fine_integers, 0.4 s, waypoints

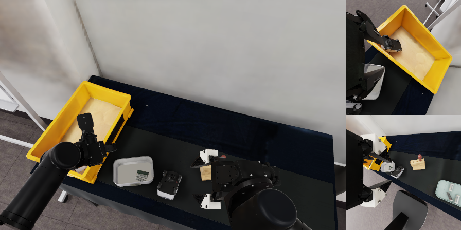R 443 32 242, 11 39 -91, -92 -30 -24, 83. L 462 431 142, 25 30 -92, 61 -79 -9, 82. Camera 179 20 1058, 51 17 -84, 31 -95 0
44348,3191,24224,-22449,15623,1884,8280,46201,43064,14165,-27406,-9124,-4964,8249

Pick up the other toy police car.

44354,3175,24216,-22453,15625,1892,8277,43652,26235,15298,-28726,-4743,-6935,8280
